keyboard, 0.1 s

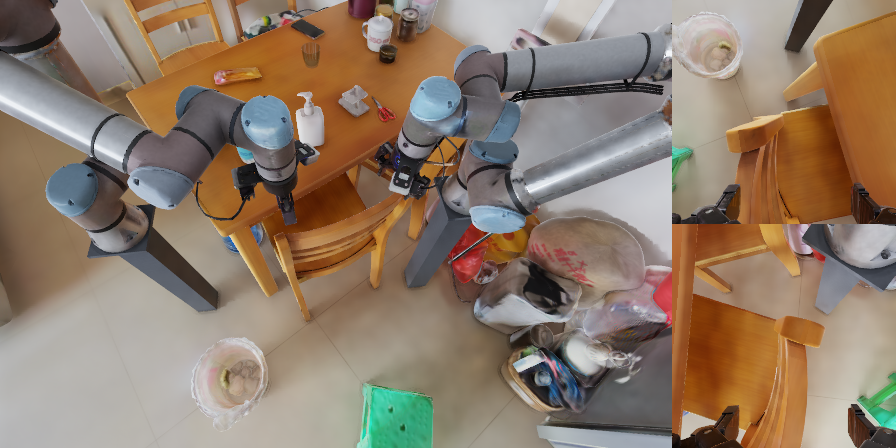R 153 688 500, -9 99 9, 66 13 -74, 88. L -118 668 432, -3 99 13, -27 -13 95, 88. Camera 855, 0 87 49, 100 0 0

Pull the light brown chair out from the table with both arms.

L> d7 f3 s6
